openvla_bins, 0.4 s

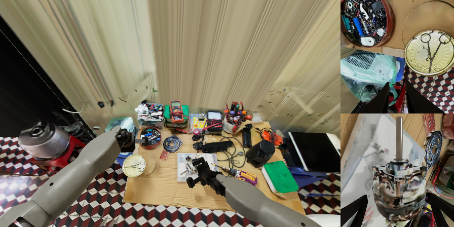R 149 300 851, -31 1 95, -38 -92 -11, 89. L -214 178 848, 1 40 92, 3 92 -40, 23. Base. Camera 936, -2 -62 -79

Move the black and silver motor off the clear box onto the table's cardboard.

123 126 136 129 127 128 253 128 128 128 128 128 128 68 128 128 128
